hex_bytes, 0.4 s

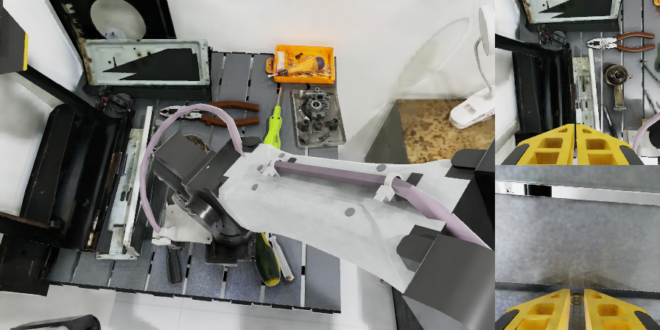R -52 542 142, -10 99 0, 2 0 100, 8. L -244 245 252, 7 89 45, 99 -2 -11, 0. Camera 555, -4 89 46, 100 5 0

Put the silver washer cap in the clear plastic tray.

87D8775F87718A77F6FFF800800800800800800FFF
